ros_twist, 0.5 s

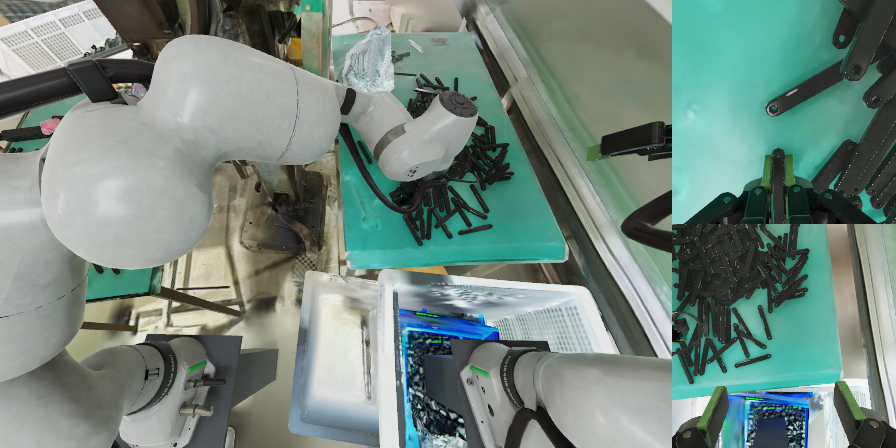R 346 -447 375, 45 -3 -89, 0 -100 3, 91. L 425 -192 64, 0 0 -100, 34 -94 0, 12. Camera 67 6 690, 43 0 -90, 1 -100 0

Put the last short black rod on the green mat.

right_twist: {linear: {x: 0.000, y: 0.000, z: 0.000}, angular: {x: 0.00, y: 0.00, z: 0.00}}
right_gripper: {position: 0.091}
left_twist: {linear: {x: 0.032, y: 0.016, z: 0.076}, angular: {x: 0.00, y: 0.00, z: 0.00}}
left_gripper: {position: 0.000}
